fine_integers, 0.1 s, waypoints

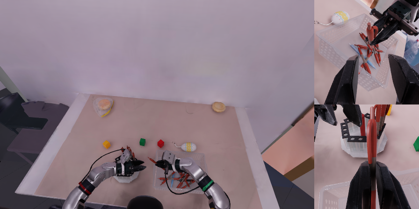R 323 -18 149, 17 88 -45, 98 -21 -4, 8. L 304 54 170, 30 -93 -23, -79 -38 48, 36. Camera -46 -31 991, 68 3 -73, 6 -100 1
32321,-1820,14945,-17343,-13719,-10351,771,30369,5353,16986,17815,-6922,9604,3582

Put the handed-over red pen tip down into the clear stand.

32125,-1264,15916,-16858,-13646,-10689,0,30085,4985,16938,17532,-6805,9624,3564
